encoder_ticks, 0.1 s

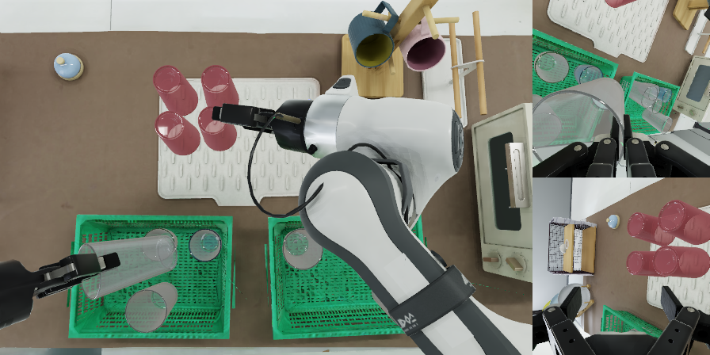R joints 8 12 21 -101 54 143 -4, 617 30 303, 26 77 -59, 7 -62 -78, 87. L joints -12 -40 -2 -138 -38 112 -23, 384 210 343, 16 -59 -79, 34 -72 61, 7. Camera 453 -16 879, 11 -2 -99, -1 -100 2
2143,2180,2289,900,2667,3670,2006,87,1914,1598,2023,482,1610,3317,1791,7

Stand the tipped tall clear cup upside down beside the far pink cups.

2086,2092,2306,764,2958,3639,1793,88,1845,1697,2089,495,1438,3381,1958,0
